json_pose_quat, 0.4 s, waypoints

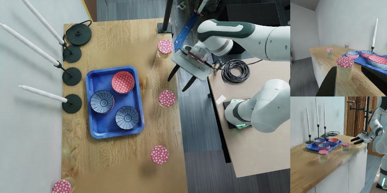R 381 -178 105, 68 68 -26, 71 -71 0, 79. Camera 577 32 1020, -3 -18 -98, -99 14 0
{"arm": {"position": [0.381, -0.178, 0.105], "rotation": [0.233, -0.734, -0.302, -0.561], "gripper": 0.079}}

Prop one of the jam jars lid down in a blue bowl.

{"arm": {"position": [0.419, -0.139, 0.028], "rotation": [0.233, -0.733, -0.302, -0.562], "gripper": 0.080}}
